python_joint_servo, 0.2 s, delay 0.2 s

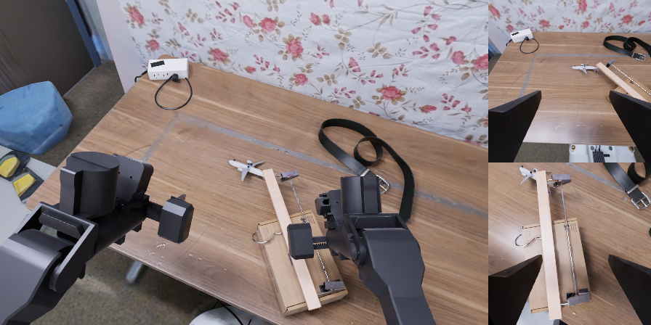R joints 22 112 103 -54 -2 -4, 441 -64 170, 42 20 -89, 45 -89 1, 86. L joints 0 69 74 -43 0 0, 354 248 290, 78 -1 -63, -1 -100 0, 86. Camera 143 13 783, 54 19 -82, 35 -94 1
right.servo_j([0.381, 1.947, 1.798, -0.942, -0.032, -0.071])
right.gripper.move(0.086)
left.servo_j([-0.008, 1.208, 1.290, -0.755, 0.000, 0.004])
left.gripper.move(0.086)

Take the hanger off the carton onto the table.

right.servo_j([0.486, 2.153, 1.939, -0.985, -0.044, -0.101])
